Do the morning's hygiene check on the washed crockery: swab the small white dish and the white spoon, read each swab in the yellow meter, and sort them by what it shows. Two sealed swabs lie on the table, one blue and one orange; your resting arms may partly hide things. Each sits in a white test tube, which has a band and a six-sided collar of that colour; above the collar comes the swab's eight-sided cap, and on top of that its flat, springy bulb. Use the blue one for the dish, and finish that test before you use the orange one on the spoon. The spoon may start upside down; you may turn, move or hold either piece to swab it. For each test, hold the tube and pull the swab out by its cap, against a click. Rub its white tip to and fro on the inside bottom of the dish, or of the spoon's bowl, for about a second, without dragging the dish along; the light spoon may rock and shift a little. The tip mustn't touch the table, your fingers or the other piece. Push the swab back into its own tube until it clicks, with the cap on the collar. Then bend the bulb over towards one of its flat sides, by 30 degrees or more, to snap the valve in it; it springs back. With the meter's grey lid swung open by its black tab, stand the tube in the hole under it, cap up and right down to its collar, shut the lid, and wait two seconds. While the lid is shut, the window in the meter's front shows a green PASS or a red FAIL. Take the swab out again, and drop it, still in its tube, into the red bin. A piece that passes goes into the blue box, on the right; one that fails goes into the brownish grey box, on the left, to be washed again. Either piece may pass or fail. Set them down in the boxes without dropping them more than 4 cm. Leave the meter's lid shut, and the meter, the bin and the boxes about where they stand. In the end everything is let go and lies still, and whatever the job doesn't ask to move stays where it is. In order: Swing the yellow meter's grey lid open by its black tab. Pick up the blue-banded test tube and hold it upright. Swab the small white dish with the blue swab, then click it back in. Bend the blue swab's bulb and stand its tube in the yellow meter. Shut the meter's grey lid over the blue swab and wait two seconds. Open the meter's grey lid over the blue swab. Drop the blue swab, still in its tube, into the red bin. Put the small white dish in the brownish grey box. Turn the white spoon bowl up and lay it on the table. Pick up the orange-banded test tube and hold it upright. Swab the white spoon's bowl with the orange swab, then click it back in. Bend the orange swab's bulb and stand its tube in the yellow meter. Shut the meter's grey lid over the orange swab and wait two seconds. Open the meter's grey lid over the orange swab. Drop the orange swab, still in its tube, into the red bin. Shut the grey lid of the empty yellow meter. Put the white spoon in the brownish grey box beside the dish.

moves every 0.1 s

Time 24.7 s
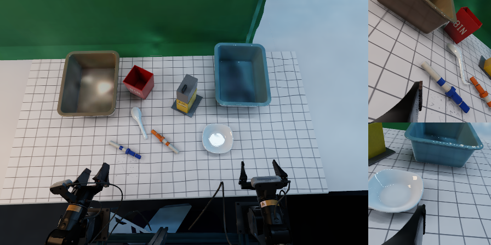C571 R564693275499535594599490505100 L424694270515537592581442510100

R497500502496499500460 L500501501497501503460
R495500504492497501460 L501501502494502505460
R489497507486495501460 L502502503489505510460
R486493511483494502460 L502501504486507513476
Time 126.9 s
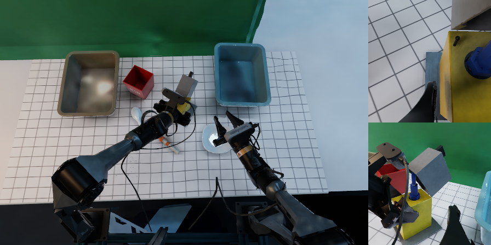C571 R531676313456514589589500545039 L495704329530575559588501453075

L500502500
hold
hold
hold
L500501499500500500494
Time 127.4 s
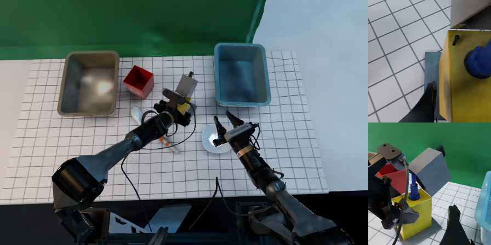C571 R531676313456514589589500545039 L495704329530575559588501453074

L500501499500500500494
L499500500500500500488
L499500500500500500488
L500500500500500500488
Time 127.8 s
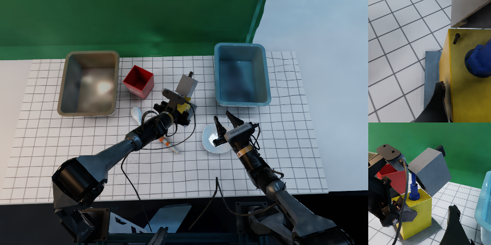C571 R531676313456514589589500545039 L495704329530575559588501453059

L500500500500500500488
L500499500500500500488
L500499500500500500488
L500499500500500500494
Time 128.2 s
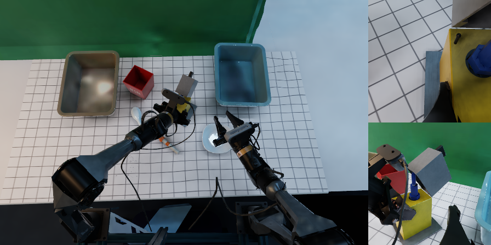C571 R531676313456514589589500545039 L494704329530575559588501453052

L500500500500500500494
L500499500500500500494
L500500500500500500504
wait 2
L502499504
L504499507
L509498513
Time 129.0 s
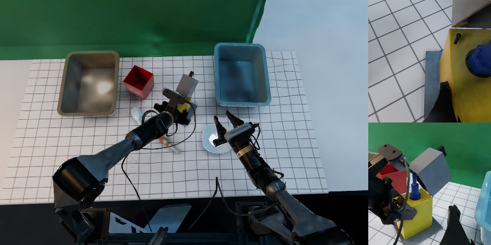C571 R531676313456514589589500545039 L495704330530575559588501453052

L512497517
L510498514
L508497513
L507497512
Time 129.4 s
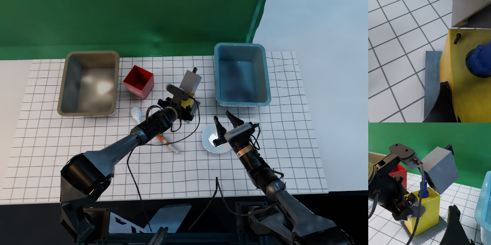C571 R531676313456514589589500545039 L498704334531575559588501453052

L507497512
L506497512
L504497509
L504497509
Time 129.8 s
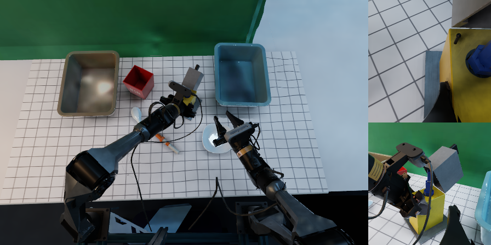C571 R531676313456514589589500545039 L500704337531575559588501453052

L504496509
L505496510
L503496508
L502496506
